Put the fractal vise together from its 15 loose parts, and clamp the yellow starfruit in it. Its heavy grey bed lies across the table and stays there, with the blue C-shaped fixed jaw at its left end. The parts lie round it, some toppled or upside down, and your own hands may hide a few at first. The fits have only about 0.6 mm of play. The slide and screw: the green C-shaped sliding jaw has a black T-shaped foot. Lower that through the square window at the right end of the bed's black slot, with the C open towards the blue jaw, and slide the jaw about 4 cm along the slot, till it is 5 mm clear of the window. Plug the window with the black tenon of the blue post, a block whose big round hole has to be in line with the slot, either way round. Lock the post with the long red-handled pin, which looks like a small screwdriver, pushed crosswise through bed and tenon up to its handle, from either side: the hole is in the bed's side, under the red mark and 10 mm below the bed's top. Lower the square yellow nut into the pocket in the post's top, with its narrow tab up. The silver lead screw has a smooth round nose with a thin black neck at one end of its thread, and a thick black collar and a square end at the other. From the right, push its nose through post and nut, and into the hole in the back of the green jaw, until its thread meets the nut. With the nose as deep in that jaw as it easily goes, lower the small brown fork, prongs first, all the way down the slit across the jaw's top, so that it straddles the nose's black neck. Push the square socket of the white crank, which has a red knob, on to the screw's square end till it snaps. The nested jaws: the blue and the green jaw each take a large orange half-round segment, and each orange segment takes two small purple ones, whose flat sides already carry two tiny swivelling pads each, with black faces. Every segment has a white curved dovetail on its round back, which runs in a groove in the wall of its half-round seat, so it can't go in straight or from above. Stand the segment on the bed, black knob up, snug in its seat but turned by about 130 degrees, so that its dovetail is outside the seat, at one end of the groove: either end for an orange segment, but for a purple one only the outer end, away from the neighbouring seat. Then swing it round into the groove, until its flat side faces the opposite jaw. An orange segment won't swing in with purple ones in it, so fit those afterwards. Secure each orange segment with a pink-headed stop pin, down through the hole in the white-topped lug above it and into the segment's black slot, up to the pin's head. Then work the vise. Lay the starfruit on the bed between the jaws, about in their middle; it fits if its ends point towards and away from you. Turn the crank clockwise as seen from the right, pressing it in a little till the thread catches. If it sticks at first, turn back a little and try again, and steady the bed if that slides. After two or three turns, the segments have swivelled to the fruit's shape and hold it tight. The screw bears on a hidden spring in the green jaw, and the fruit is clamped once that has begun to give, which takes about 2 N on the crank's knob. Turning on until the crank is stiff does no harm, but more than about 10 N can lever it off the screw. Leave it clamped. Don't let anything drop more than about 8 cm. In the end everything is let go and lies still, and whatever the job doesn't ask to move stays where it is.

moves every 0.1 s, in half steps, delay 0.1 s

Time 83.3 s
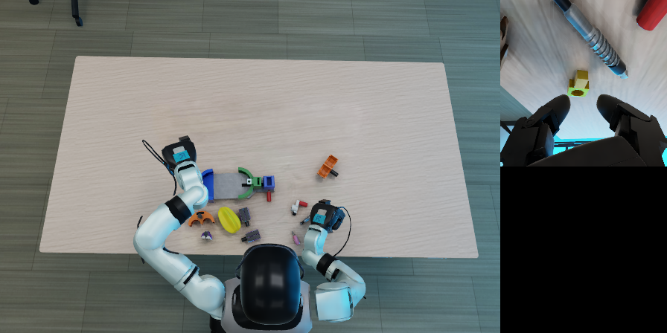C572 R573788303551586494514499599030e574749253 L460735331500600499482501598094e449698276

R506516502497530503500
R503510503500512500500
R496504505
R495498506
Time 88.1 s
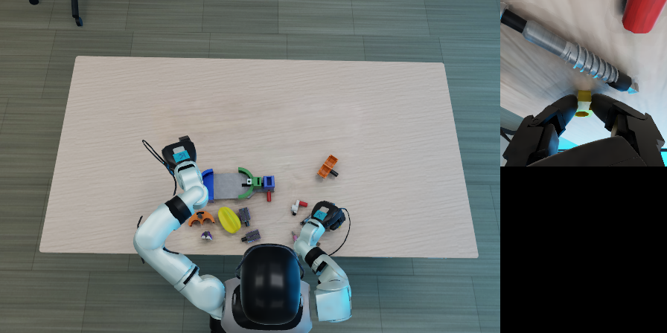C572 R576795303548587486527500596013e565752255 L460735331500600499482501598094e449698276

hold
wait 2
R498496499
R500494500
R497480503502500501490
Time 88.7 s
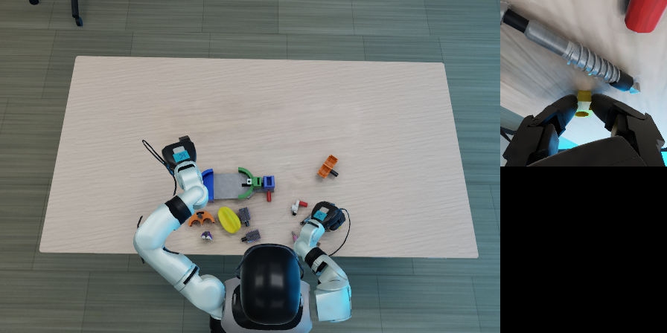C572 R575795302548587486527501596013e566752255 L460735331500600499482501598094e449698276

R498468506503500503490
R484452518508496512490
R471442528510494522490
R442440543512490545490
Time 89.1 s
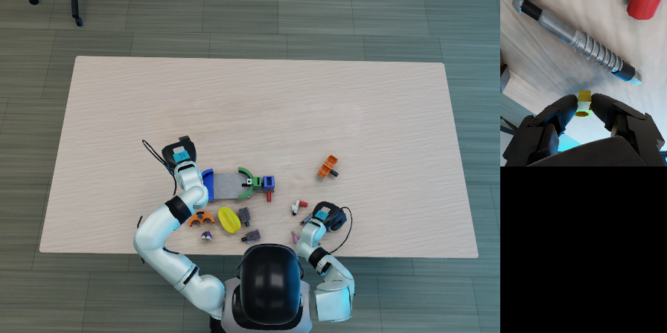C572 R574791302544589484528504596013e569751255 L460735331500600499482501598094e449698276

R425440554513486559490
R411444560513486574490
R408444563513486580490
R406442566515486584490
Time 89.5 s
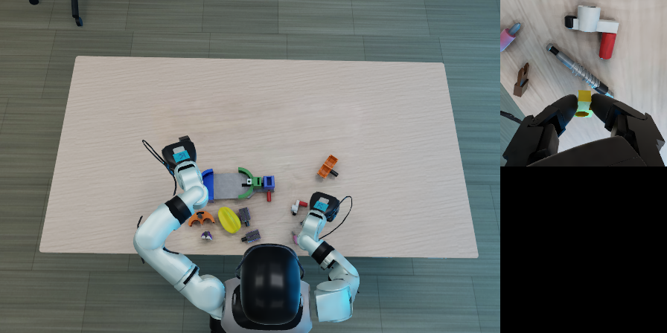C572 R560782311505599490518508598013e571749258 L460735331500600499482501598094e449698276

R403442567516486585490
R404440568516488582490
R404438568516488582490
R410440568516488582490
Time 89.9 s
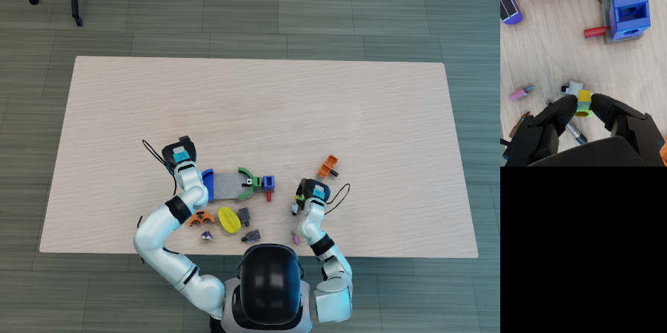C572 R544776319462592494507509599013e567749261 L460735331500600499482501598094e449698276

R414442566515488584490
R418454561513488577490
R428466556514490570490
R449490541511494549490
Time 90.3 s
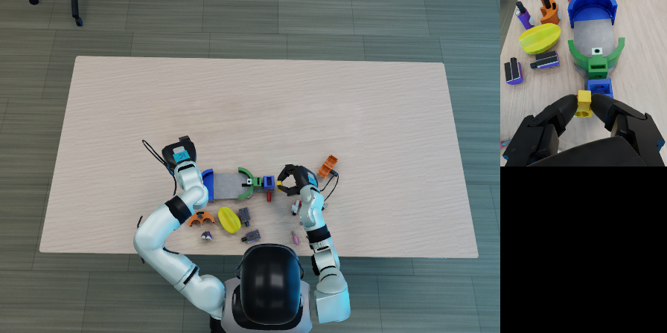C572 R529769329425566494497505600013e560749266 L460735331500600499482501598094e449698276

R467506529510498535490
R483506520508500518490
R490500515508500509490
R496496510
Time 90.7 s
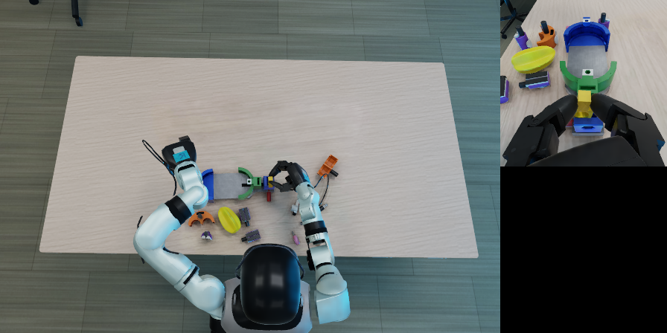C572 R524772332414551494494502600013e557748269 L460735331500600499482501598094e449698276

R498492509
R499490507
R499490507
R499492507
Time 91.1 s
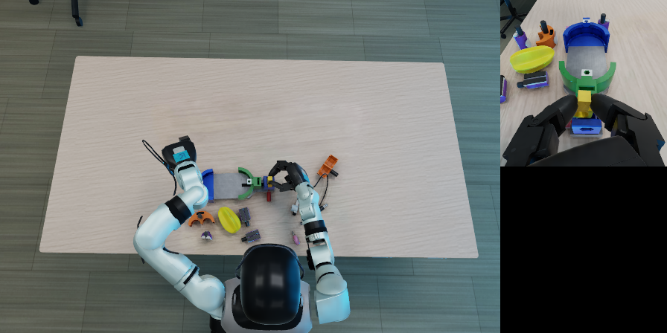C572 R524772333414551494493501600013e557748269 L460735331500600499482501598094e449698276

R499492507
R499490507
R498490506
R499492504
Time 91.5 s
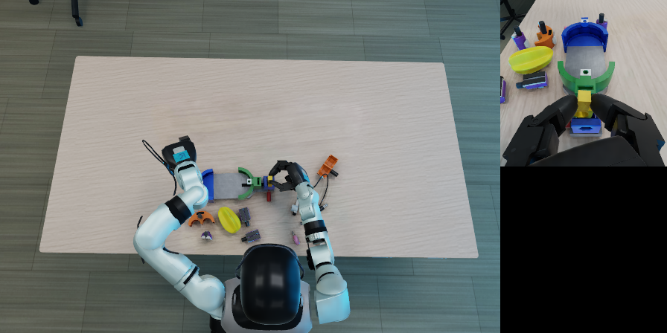C572 R524773333414551495495502600013e557747269 L460735331500600499482501598094e449698276

R499492504
R497492503
R497494503
R499496502
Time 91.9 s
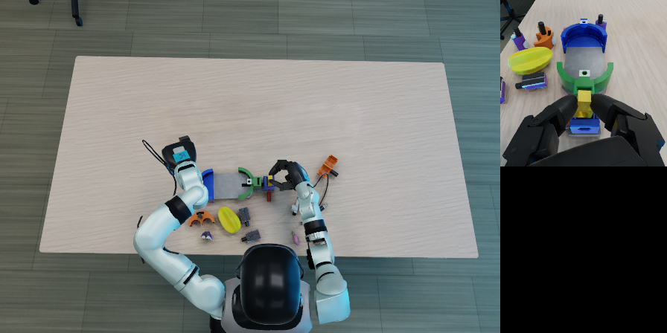C572 R524772333414551495495501600013e557747269 L460735331500600499482501598094e449698276

hold
hold
hold
R498502499503498503490
R498504499506496505490
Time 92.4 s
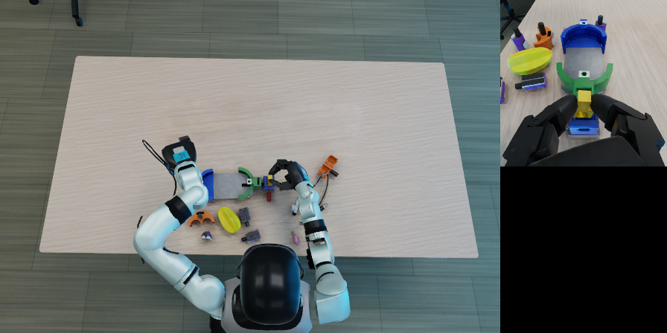C572 R523771334414550495494499600013e557747269 L460735331500600499482501598094e449698276

R498508499505498504490
R501510498
R501510498
R501510498
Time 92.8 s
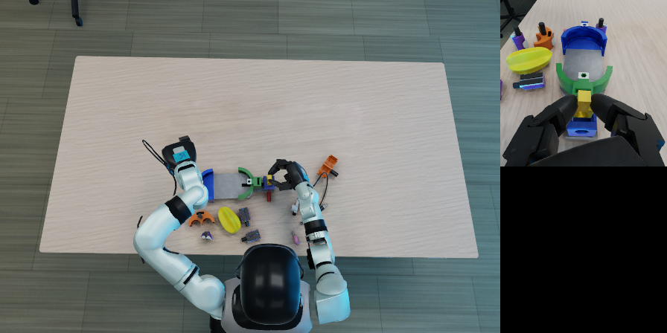C572 R523772334413549495493496600013e557747269 L460735331500600499482501598094e449698276

R501510498
R501510498
R501510498
R501510498
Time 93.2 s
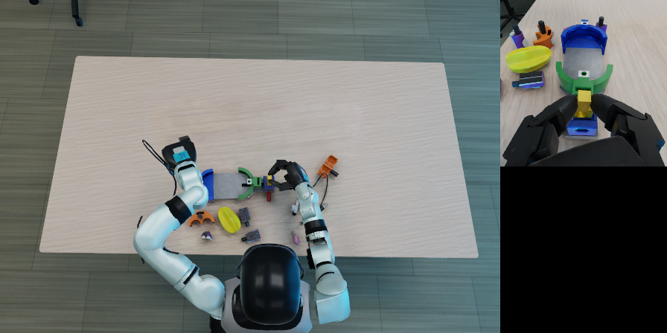C572 R523773334413549496493496600013e557747270 L460735331500600499482501598094e449698276

R500510497
R500512497
R500516497
R500518497
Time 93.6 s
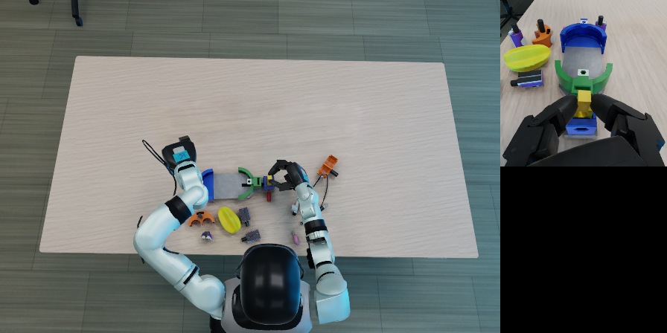C572 R523774334413549496493496600013e557747270 L460735331500600499482501598094e449698276

R500522497
R498522496
R498522496
R500524494
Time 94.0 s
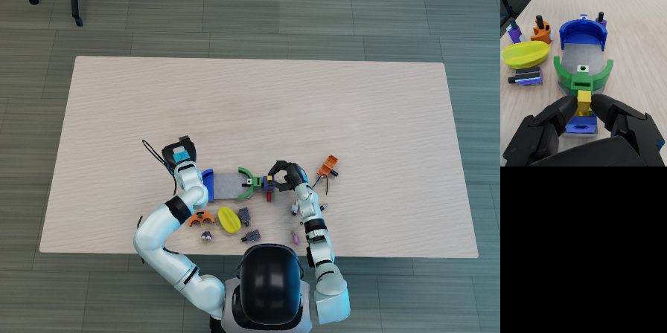C572 R523776334413549496493495600013e557746271 L460735331500600499482501598094e449698276

R500522494
R500522494
R500500500500500500490
R500500500
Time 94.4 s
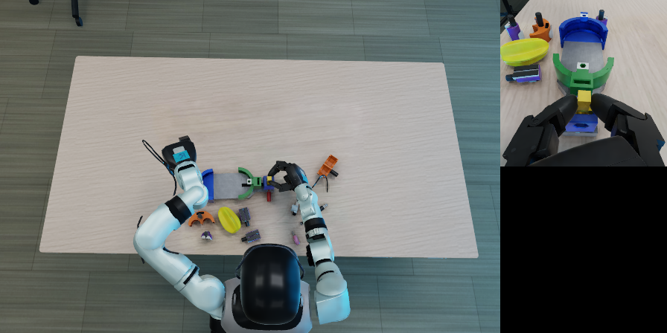C572 R523778334413549496493495600013e556746272 L460735331500600499482501598094e449698276

hold
hold
hold
R500500497504500501490
R501498493510500501490
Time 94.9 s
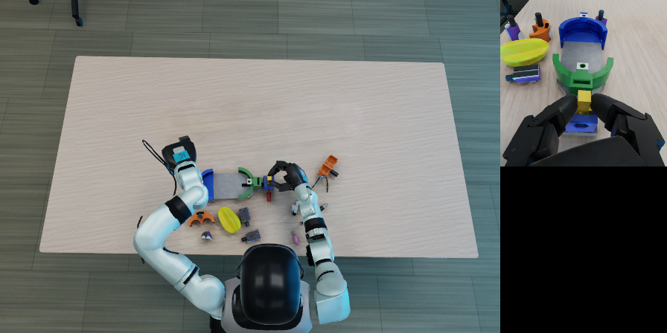C572 R523777334413549496493494600013e556746271 L460735331500600499482501598094e449698276

R500500494508508499490
R500500497506514500490
R498504499501504498490
R500504500500490497490
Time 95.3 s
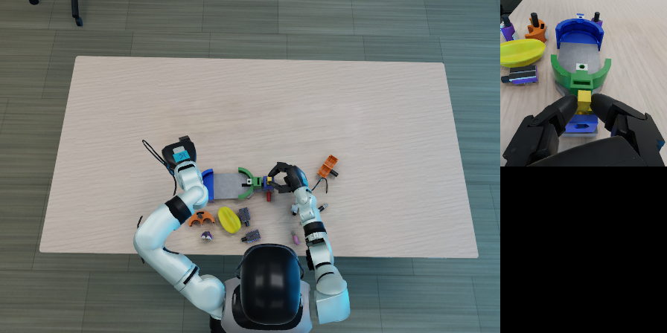C572 R523777333412548503498490600013e557747269 L460735331500600499482501598094e449698276

R498508499498482499490
R500508497498480499490
R500510497497496500490
R500512494497508500490
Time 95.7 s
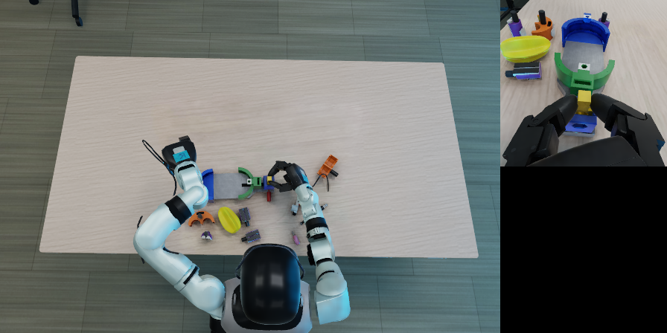C572 R523777334413549495488489599013e557746272 L460735331500600499482501598094e449698276

R503512497497518500490
R500506500498518499490
R500510500498506499490
R500512500498494499490
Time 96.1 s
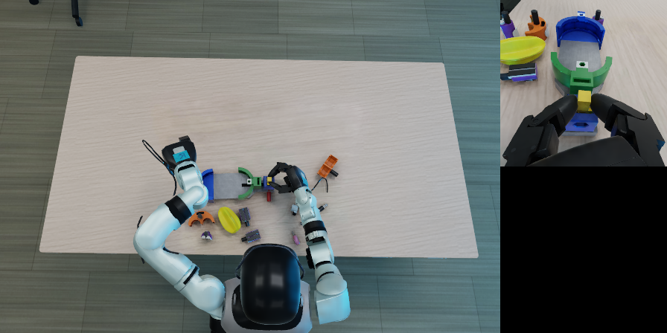C572 R523778334412548502497490599013e556747270 L460735331500600499482501598094e449698276

R498514499498492499490
R500514497
R501512496
R501512496
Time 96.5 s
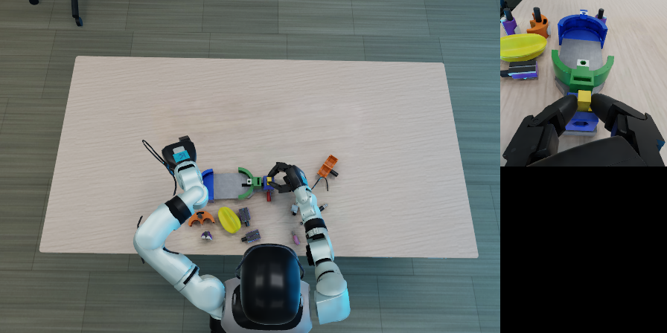C572 R523779334412548499493489599013e556745272 L460735331500600499482501598094e449698276

R501512496
R503512497
R501512498
R501512498
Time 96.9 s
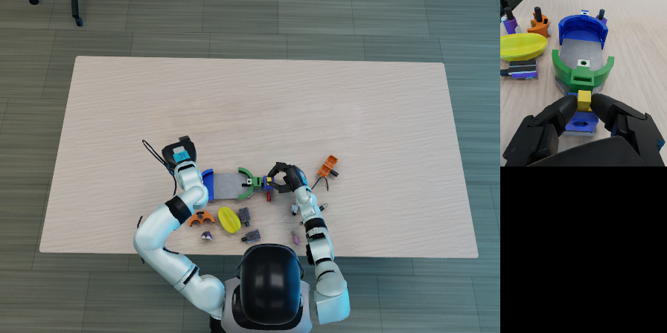C572 R523779334412548499492488599013e556745272 L460735331500600499482501598094e449698276

R500500500500500500490
hold
hold
hold
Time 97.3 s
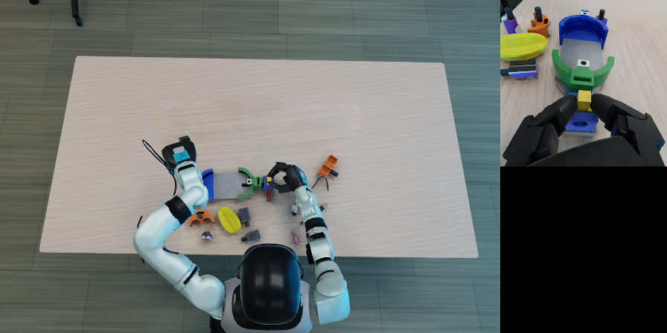C572 R523779334412548499492488599013e556745273 L460735331500600499482501598094e449698276

R500504500
R500506500
R500508500
R500500500500500500490
hold
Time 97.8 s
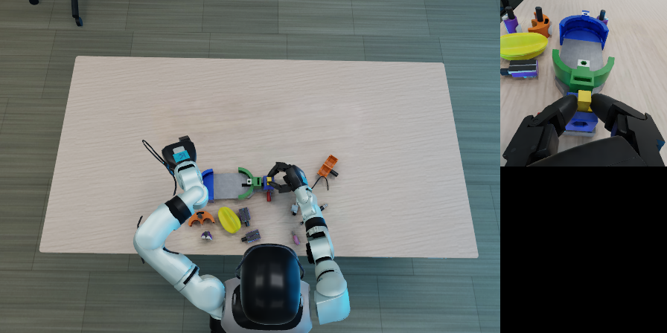C572 R523779334412547498491487599013e556745273 L460735331500600499482501598094e449698276

R501498498
hold
hold
hold
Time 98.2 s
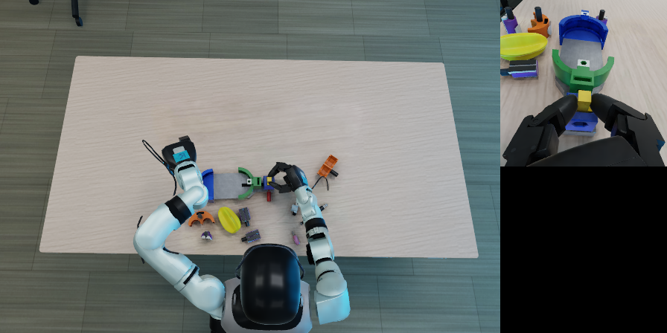C572 R523779334412548499492488599013e556745272 L460735331500600499482501598094e449698276

hold
hold
R500502500500498500519
R500502500500500500519
R500502500500500500514
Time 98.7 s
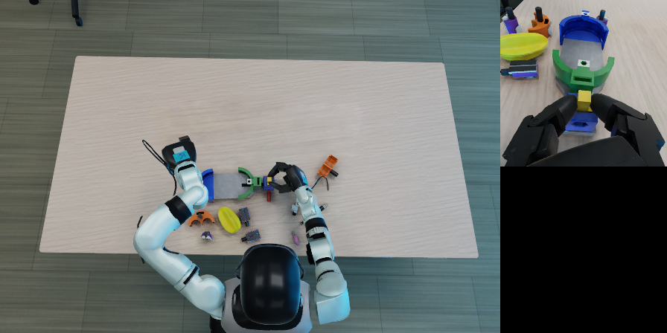C572 R523779334412548498491488599016e557745273 L460735331500600499482501598094e449698276

R500500500500500500510
R503494500500500500508
R506488500500500500506
R517472496501500498506
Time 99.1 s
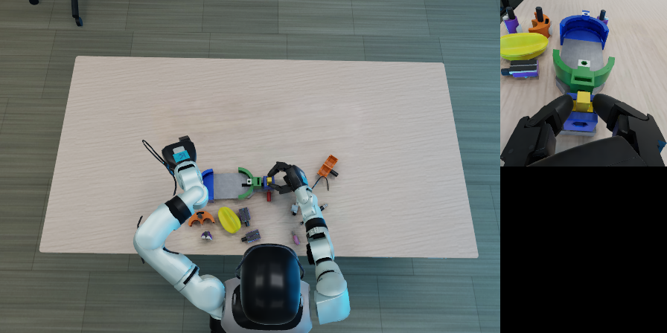C572 R524779334412548498491488599022e557745272 L460735331500600499482501598094e449698276

R529458494501498496505
R554466480508490475505
R572478472515482458505
R594512452519470432505
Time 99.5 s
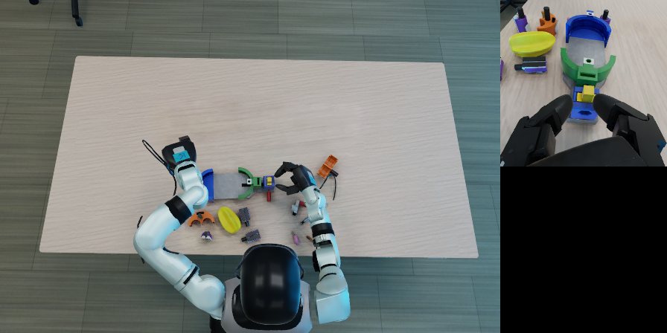C572 R531774331416555497488487598023e563748267 L460735331500600499482501598094e449698276

R603532441524464417505
R617544435527460407513
R611546432529458406513
R608548442528464413511
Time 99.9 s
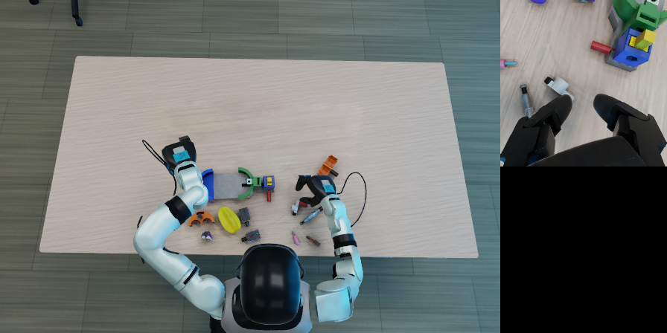C572 R551780320454588492461488591026e577746258 L460735331500600499482501598094e449698276

R595550448524466423509
R569542469517478446507
R546534484510488467506
R525520495506496484505
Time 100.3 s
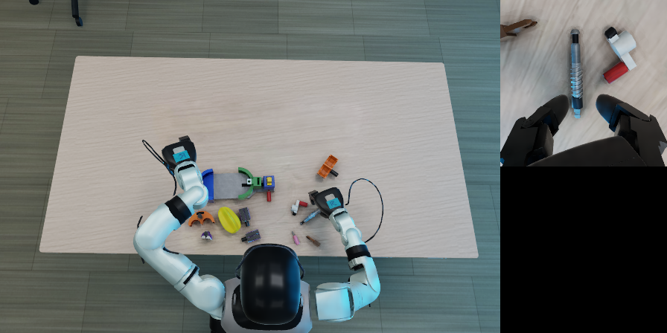C572 R564788312495600500439497579031e585742252 L460735331500600499482501598094e449698276

R521512497502502491505
R517504499501504496505
R518502500500504497505
R517502499500504497505
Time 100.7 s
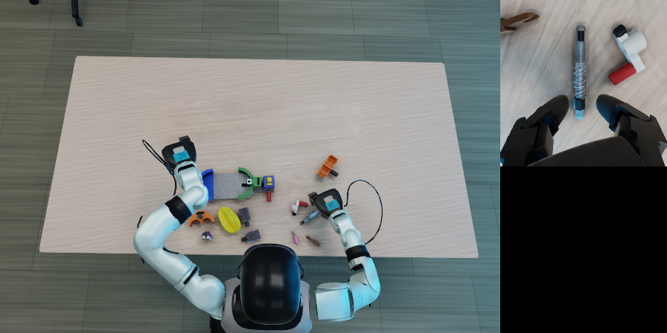C572 R565790311497600501438498579031e585743252 L460735331500600499482501598094e449698276

R517502499500504497505
R514498502501504496505
R510500504500502497505
R507500501501502498505
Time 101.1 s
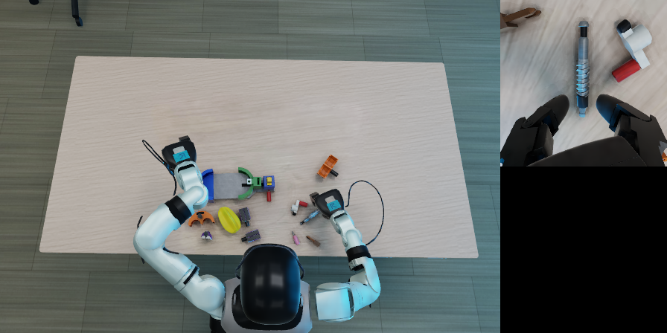C572 R567790311498600501440498580031e585742251 L460735331500600499482501598094e449698276

R503500500500500500505
R500498500500500500505
R497498500500500500505
R497498500500500500505
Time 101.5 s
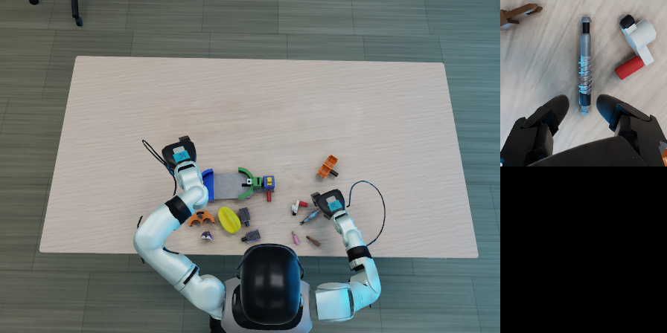C572 R567790311499600500440499580031e585742251 L460735331500600499482501598094e449698276

R499500502500500500505
R500500500500500500505
R500502500500500500505
R498506499500498500505
R497510500500498500505
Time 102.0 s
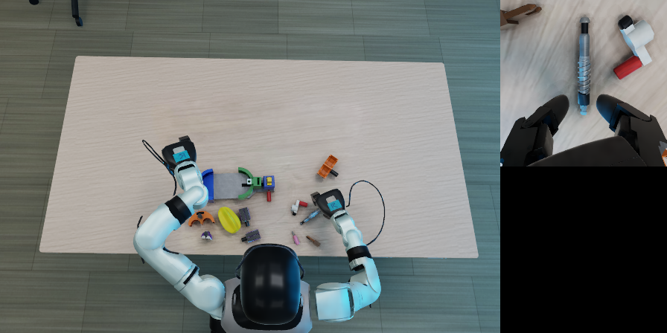C572 R567790311499600501440499580031e585742251 L460735331500600499482501598094e449698276

R496514499500498500505
R493518499502498501505
R496514499502498501505
R496514499500498500505
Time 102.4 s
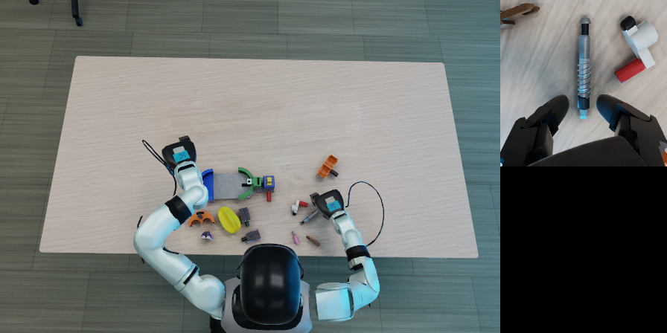C572 R567792311499600501439498580031e584743252 L460735331500600499482501598094e449698276

R497516500500498500505
R497514500
R498514499
R497512497
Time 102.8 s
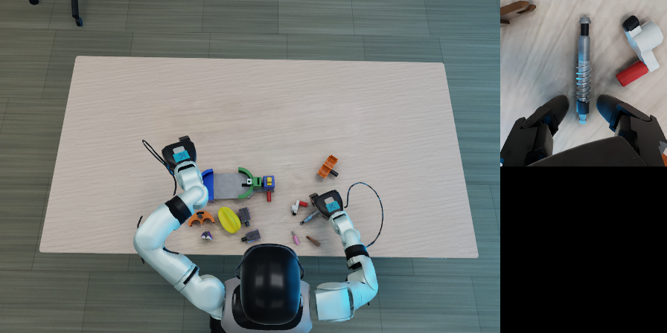C572 R567794311499600501439498579031e583743253 L460735331500600499482501598094e449698276

R497512500
R497510500
R497506500
R497502497
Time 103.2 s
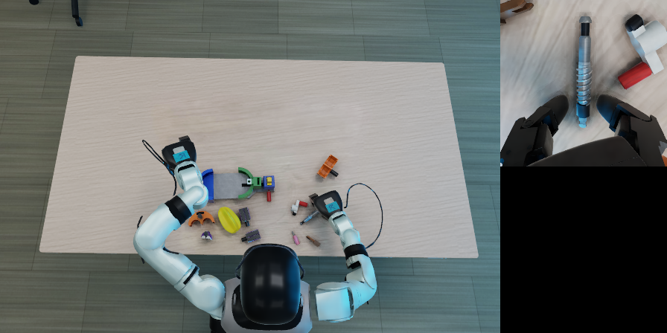C572 R567796311499600501439498579031e583744253 L460735331500600499482501598094e449698276

R496502499499498502467
R496502499499498502467
R497502497499500502478
R498502499500500500488
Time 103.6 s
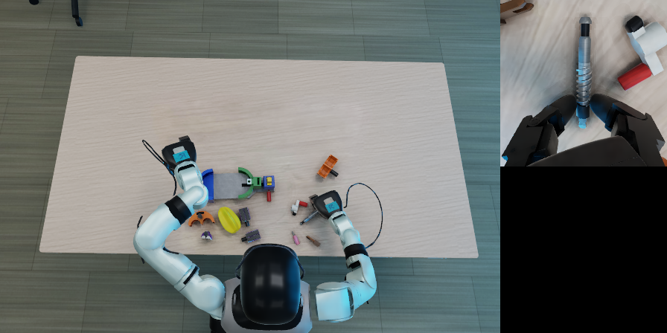C572 R566796311498600501438498579015e583744253 L460735331500600499482501598094e449698276

R498502499500500500488
R498502499500500500488
hold
hold
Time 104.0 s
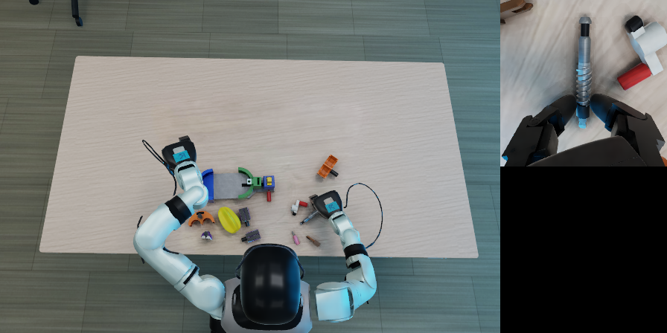C572 R566796312498600501439498579015e583744253 L460735331500600499482501598094e449698276

hold
hold
R500500500
hold
hold
hold
hold
R500498500
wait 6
R500496500
R500494500
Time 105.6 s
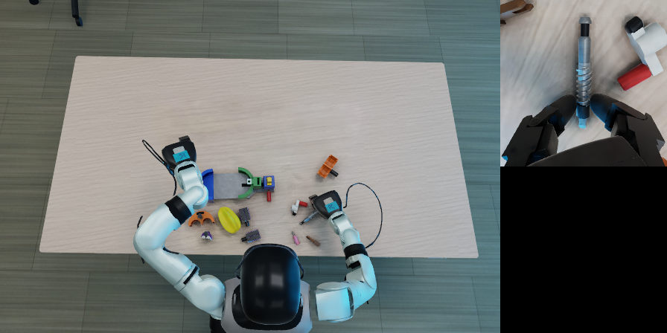C572 R566796311499600501438499579015e583744253 L460735331500600499482501598094e449698276

R500484503
R500474506
R495458515507508504490
R489450522512514505490
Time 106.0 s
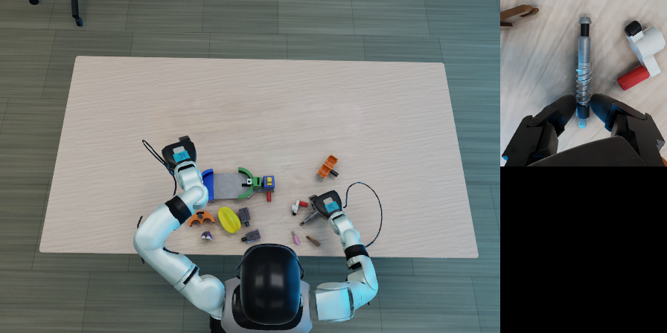C572 R566793311499600500438499578015e583744252 L460735331500600499482501598094e449698276

R477444539522524508490
R468442552528534511490
R458450564538544514490
R457456574545552512490
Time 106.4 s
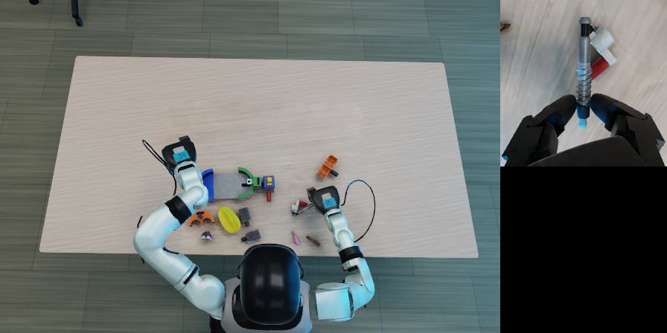C572 R559785318492599514454484587015e578747252 L460735331500600499482501598094e449698276

R455466580549554511490
R455474577546552508490
R466496558536542504490
R479510545528534501490
